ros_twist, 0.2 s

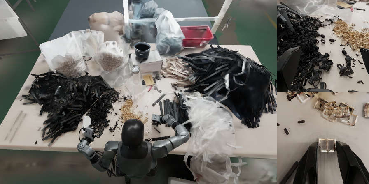R 266 -124 12, 7 64 -77, 99 -12 -1, 23. L 158 281 149, 90 -34 -27, -35 -94 0, 82. Camera -153 -23 1159, 52 3 -85, 6 -100 1

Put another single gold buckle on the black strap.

right_twist: {linear: {x: -0.002, y: -0.002, z: 0.055}, angular: {x: 0.02, y: -0.02, z: 0.00}}
right_gripper: {position: 0.016}
left_twist: {linear: {x: 0.000, y: 0.000, z: 0.000}, angular: {x: 0.00, y: 0.00, z: 0.00}}
left_gripper: {position: 0.082}
